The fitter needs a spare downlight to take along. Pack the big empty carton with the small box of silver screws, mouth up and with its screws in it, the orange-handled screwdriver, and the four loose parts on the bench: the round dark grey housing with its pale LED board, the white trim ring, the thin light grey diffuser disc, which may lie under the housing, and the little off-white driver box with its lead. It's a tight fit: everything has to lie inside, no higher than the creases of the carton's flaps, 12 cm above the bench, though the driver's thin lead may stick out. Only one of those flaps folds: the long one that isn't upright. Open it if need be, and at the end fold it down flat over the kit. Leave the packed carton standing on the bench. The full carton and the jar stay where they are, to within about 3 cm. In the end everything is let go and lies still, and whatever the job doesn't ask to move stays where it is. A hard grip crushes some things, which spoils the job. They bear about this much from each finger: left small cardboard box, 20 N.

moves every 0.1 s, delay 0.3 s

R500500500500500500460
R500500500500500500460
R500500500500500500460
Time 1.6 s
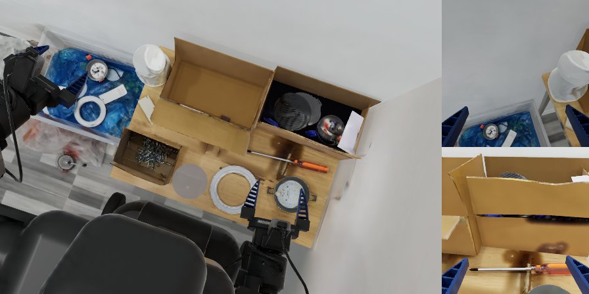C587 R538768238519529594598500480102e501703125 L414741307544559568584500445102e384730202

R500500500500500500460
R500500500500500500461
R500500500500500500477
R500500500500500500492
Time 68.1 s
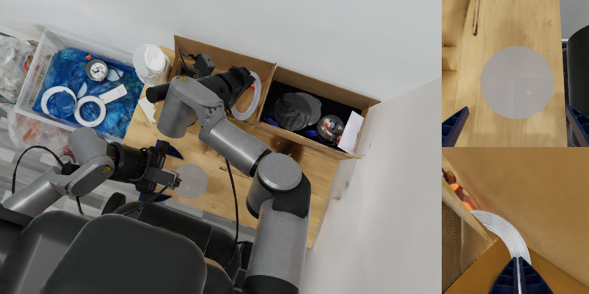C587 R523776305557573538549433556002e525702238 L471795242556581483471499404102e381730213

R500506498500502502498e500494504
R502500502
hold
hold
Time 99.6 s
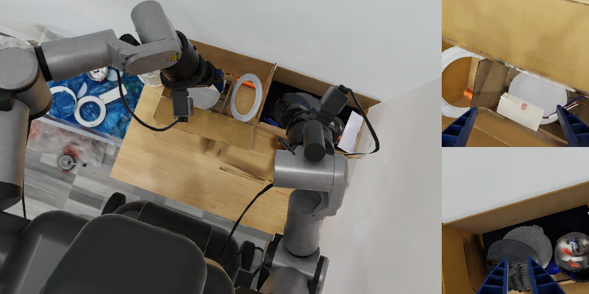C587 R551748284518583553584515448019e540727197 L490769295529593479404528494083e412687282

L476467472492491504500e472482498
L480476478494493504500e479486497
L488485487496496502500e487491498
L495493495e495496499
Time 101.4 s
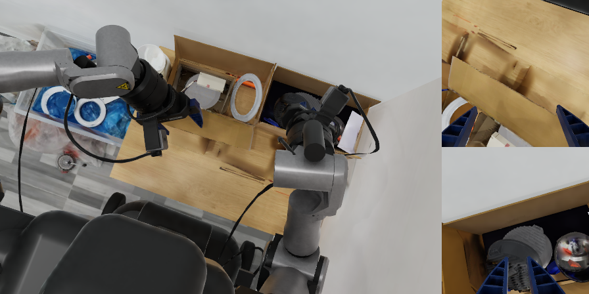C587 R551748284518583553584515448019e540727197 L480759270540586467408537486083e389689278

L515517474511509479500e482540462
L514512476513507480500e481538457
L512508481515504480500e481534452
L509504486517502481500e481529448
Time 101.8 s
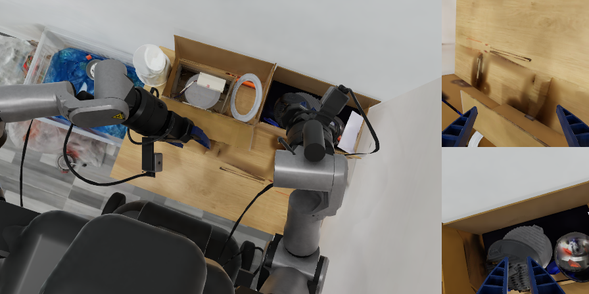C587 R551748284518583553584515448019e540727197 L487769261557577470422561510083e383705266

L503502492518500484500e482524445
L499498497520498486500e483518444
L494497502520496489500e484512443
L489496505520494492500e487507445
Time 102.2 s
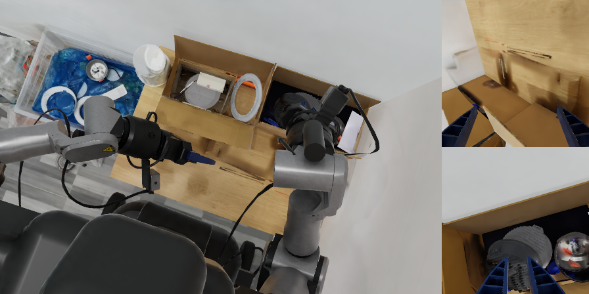C587 R551748284518583553584515448019e540727197 L491772255575565484442575533083e376718247

L485496508520493495500e489502448
L482496508519494498500e491498452
L481496509517495500500e494496458
L481497508515495501500e495494464
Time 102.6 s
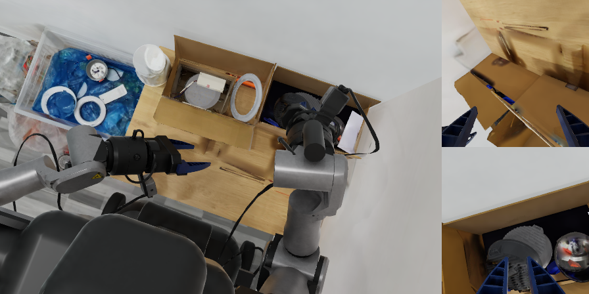C587 R551748284518583553584515448019e540727197 L488770257583555508450568554083e371723225

L483497506512495502500e496494470
L487498504508497502500e498495478
L493498503505498501500e499497488
L497499501e500499495
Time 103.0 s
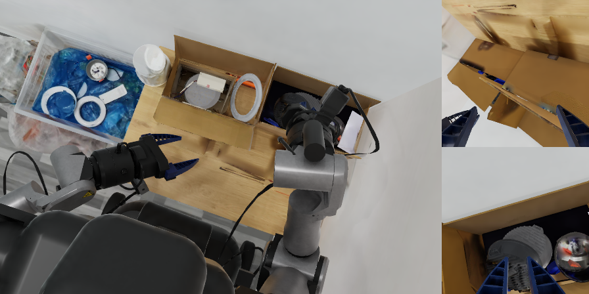C587 R551748284518583553584515448019e540727197 L482769260582551525447554565083e368721210

hold
hold
L502498500
L502498500
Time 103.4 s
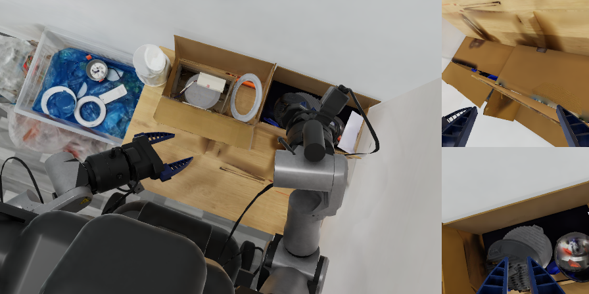C587 R551748284518583553584515448019e540727197 L478769262580551532443547568083e368720204

hold
hold
hold
L505502502
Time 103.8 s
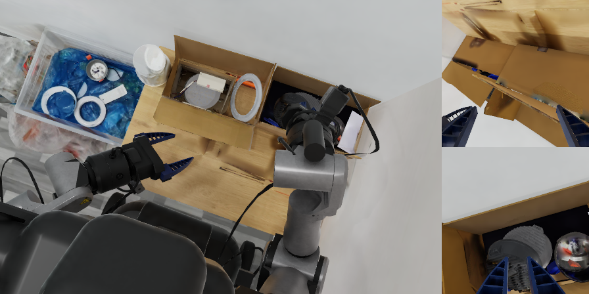C587 R551748284518583553584515448019e540727197 L478768262580550532443547568083e368720204

L510505504
L513506505
L512505505
L512503506
L513502506
L514502506
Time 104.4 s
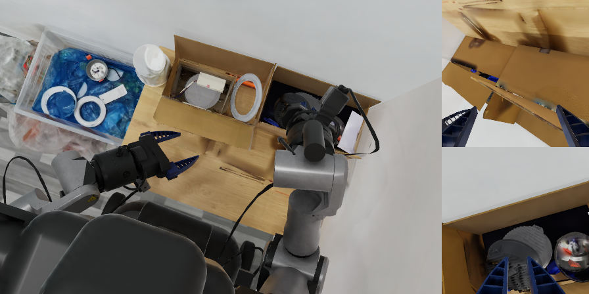C587 R551748284518583553584515448019e540727197 L482770263580550532443547568083e372723204

L510502504
L504495503
L501488503
L501484504
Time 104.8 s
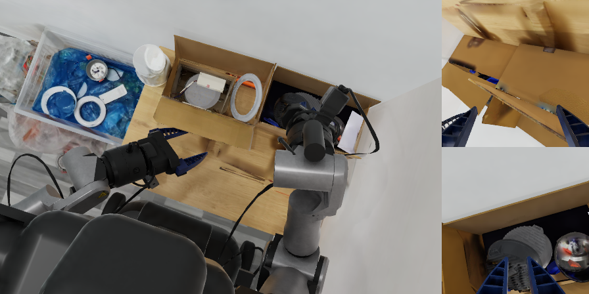C587 R551748284518583553584515448019e540727197 L487771265580550532443547568083e376727206

L501489503
L501490504
L501489506
L501486508
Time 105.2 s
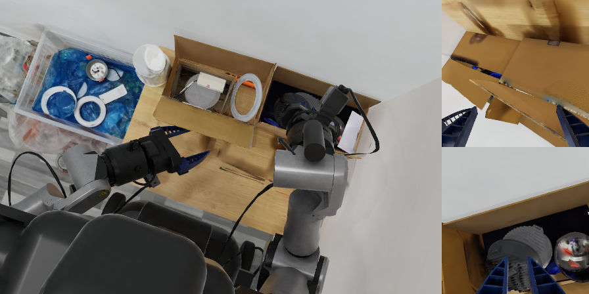C587 R551748284518583553584515448019e540727197 L488767265580551532444547568083e377727206

L501490506
L502491507
L502490510
L503487512
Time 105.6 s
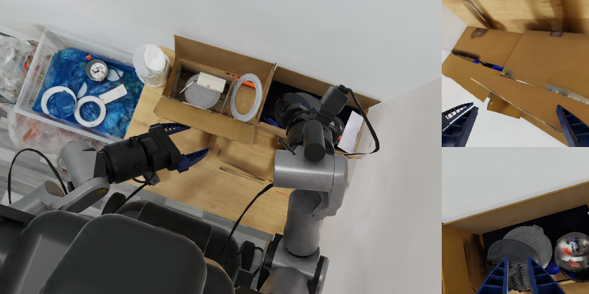C587 R551748284518583553584515448019e540727197 L488763267580551532443547568083e378728207

L502491508
L503492509
L504493512
L504491514
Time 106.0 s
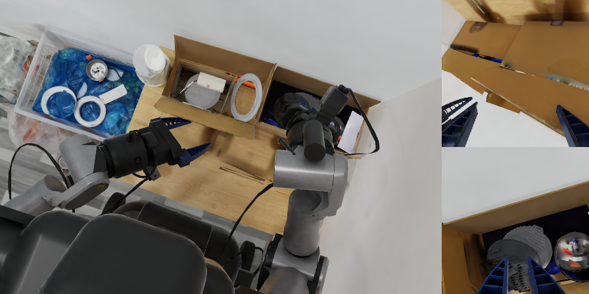C587 R551748284518583553584515448019e540727197 L489760270580551532443547568083e379729209

L502495510
L503497511
L504498513
L504497516
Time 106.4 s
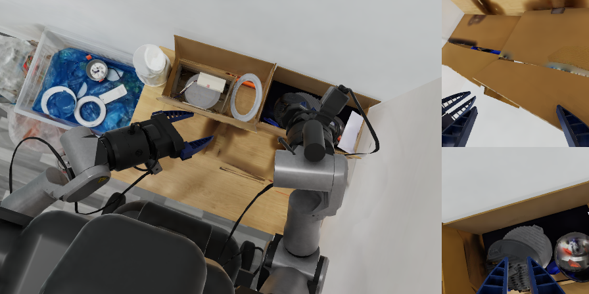C587 R551748284518583553584515448019e540727197 L490757274580550532443547568083e381730213

L503498511
L503501511
L504503513
L504503515
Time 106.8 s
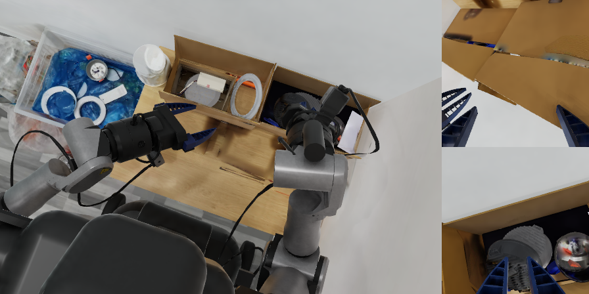C587 R551748284518583553584515448019e540727197 L492756278580550532444547568083e383731218

L503501511
L502504510
L503506512
L503508513
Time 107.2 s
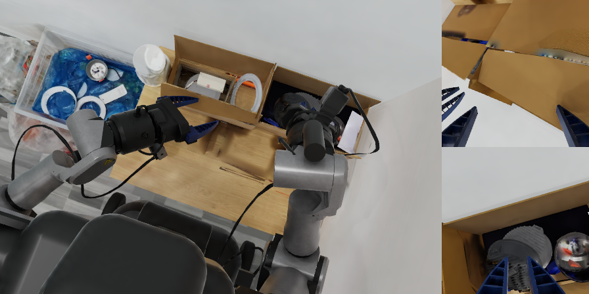C587 R551748284518583553584515448019e540727197 L493757283580551532443547568083e384731222

L502504509
L502506507
L503509509
L502512508
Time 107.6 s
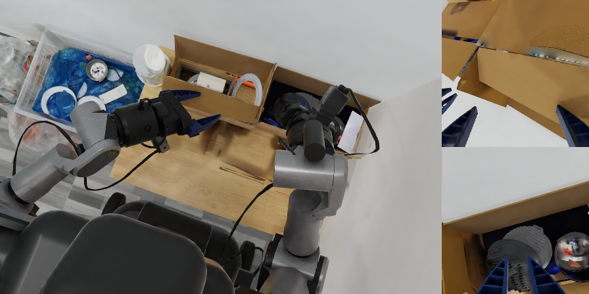C587 R551748284518583553584515448019e540727197 L494759287580550532443547568083e386731225

L502512507
L501512505
L501511504
L501506502
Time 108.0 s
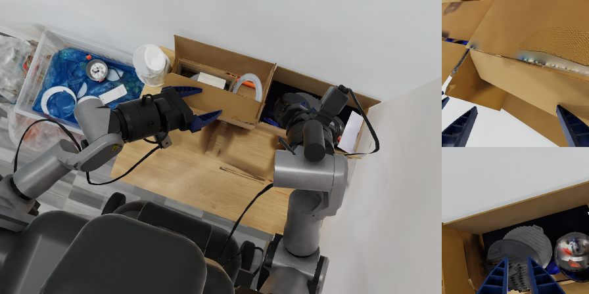C587 R551748284518583553584515448019e540727197 L495762290580550532443547568083e387731227

hold
L499494500
L498488500
L497488501
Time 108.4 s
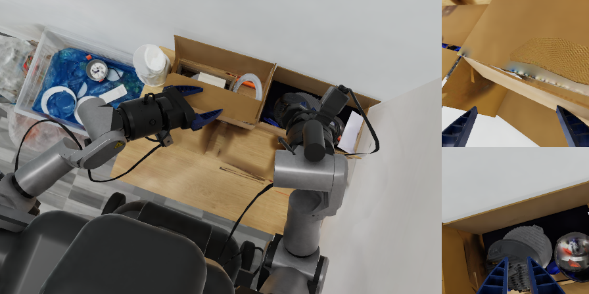C587 R551748284518583553584515448019e540727197 L496766291580550532443547568083e387731228

L493490500
L491490499
L490489499
L491489498
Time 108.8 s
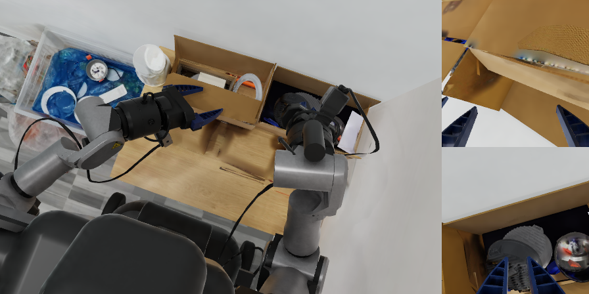C587 R551748284518583553584515448019e540727197 L495762290581550532444547568083e386731228

L492491498
L491491498
L490490498
L490490498
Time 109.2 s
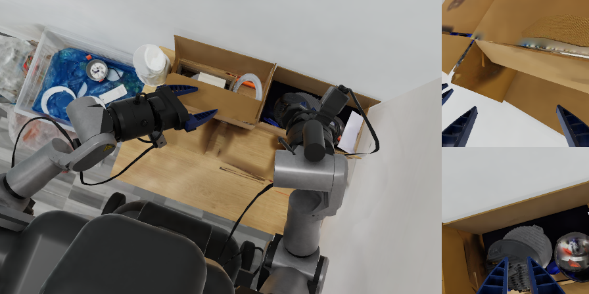C587 R551748284518583553584515448019e540727197 L493758289580550532444547568083e384730228

L490490498
L489490498
L492493499
L496498500
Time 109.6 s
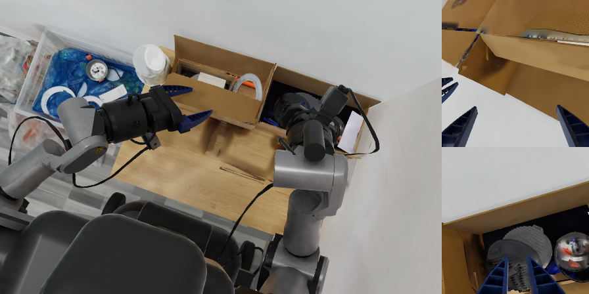C587 R551748284518583553584515448019e540727197 L489753288580550532444547568083e381729227

L498500500
L498500500
L498501501
L498501501
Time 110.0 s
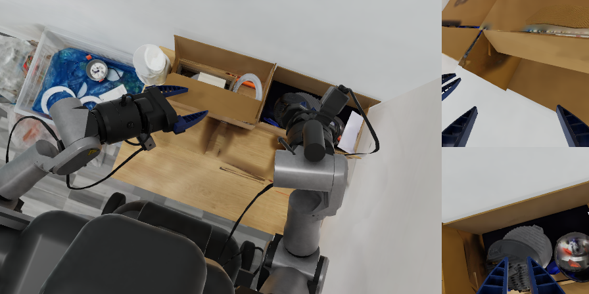C587 R551748284518583553584515448019e540727197 L487750287580550532444547568083e379728226

L498501501
hold
hold
hold
L502505502e501501501
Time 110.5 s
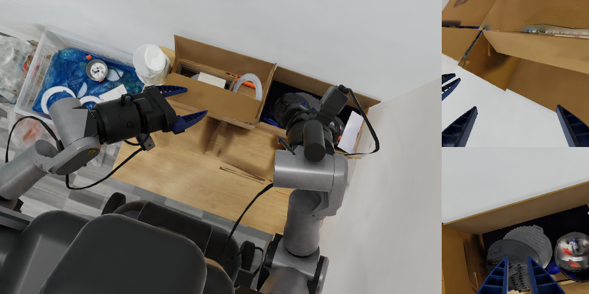C587 R551748284518583553584515448019e540727197 L487751287580550532443547568083e378728226

L508517506499500499500e507503503
L515530508e514506504
L518537508e518508505
L517535506e517507505
L512524503e512505504
L506509500e506502502
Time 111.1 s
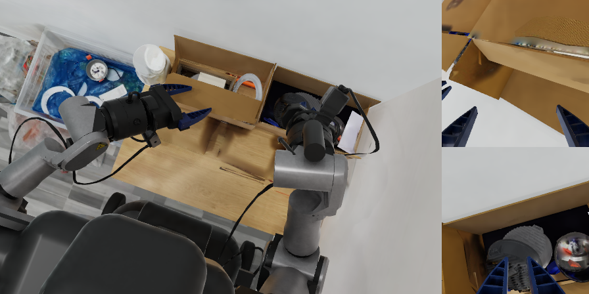C587 R551748284518583553584515448019e540727197 L489757290580550532443548567083e381729227

L503501499
L503499500
L502499500
L502499499
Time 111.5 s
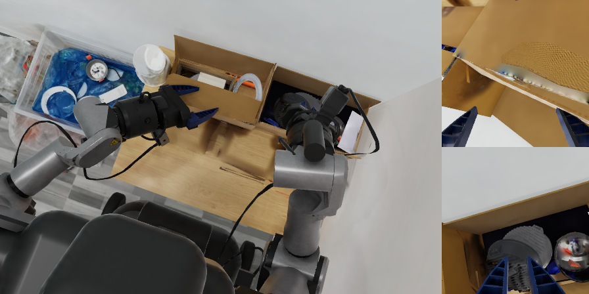C587 R551748284518583553584515448019e540727197 L493768292580550532443548567083e385731228

L502499499
hold
hold
hold
L495489500502500499500e493497498
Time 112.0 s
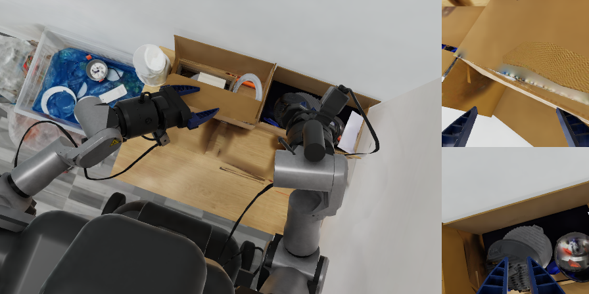C587 R551748284518583553584515448019e540727197 L494768292581550532444548567083e385730228

L483465498503500495500e477490493
L473448493503500492500e464484489
L477457491503500494500e469485490
L489482494e485492494
L496498498
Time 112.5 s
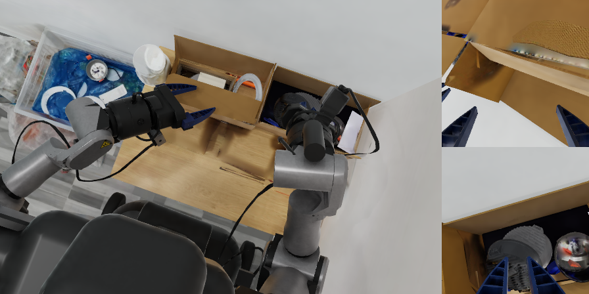C587 R551748284518583553584515448019e540727197 L490758291583545533447549569083e381729227

L498501500
hold
hold
L498501500
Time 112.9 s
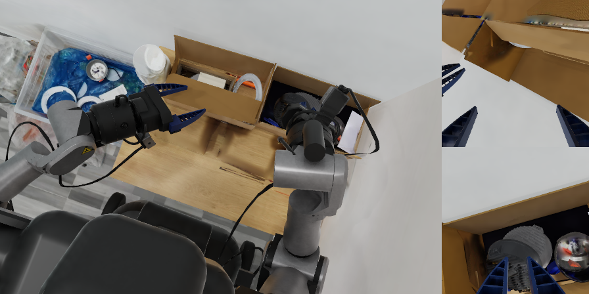C587 R551748284518583553584515448019e540727197 L486750288585541534449549570083e374726225

hold
hold
hold
hold
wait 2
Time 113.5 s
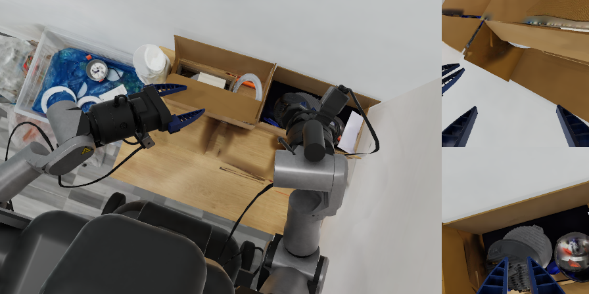C587 R551748284518583553584515448019e540727197 L486750289585541534448549570083e374725225

hold
hold
hold
hold
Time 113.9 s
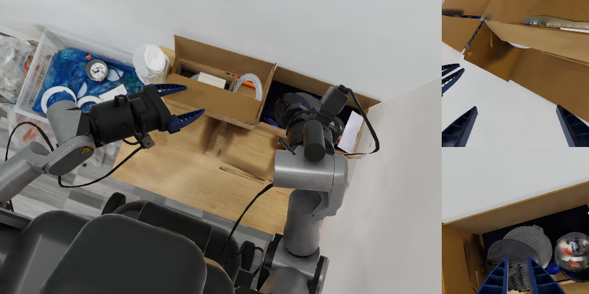C587 R551748284518583553584515448019e540727197 L486750288585541534448549570083e374725225

hold
hold
hold
hold
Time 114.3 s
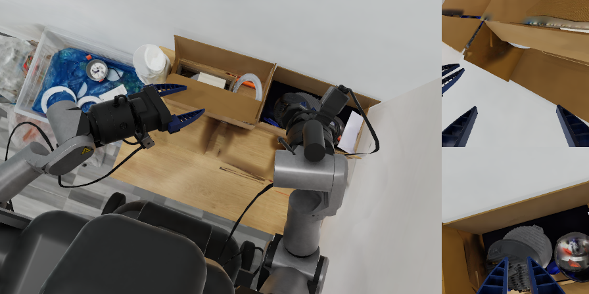C587 R551748284518583553584515448019e540727197 L486750288585541534448549570083e374725225

done
